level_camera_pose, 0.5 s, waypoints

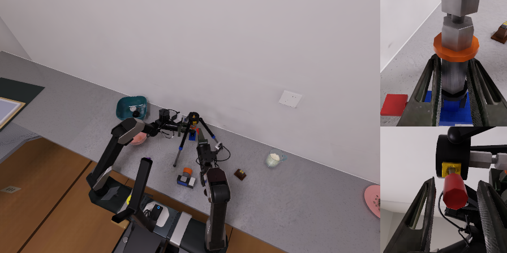R 54 877 593, -15 -11 98, -4 99 10, 34. L 17 965 682, 99 10 -11, -11 0 -99, 20. Camera 1152, 0 81 59, 100 0 0
R513719398485489598496599510034 L504741420599510489489500401020

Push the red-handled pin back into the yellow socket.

L504733420599510488488501401000
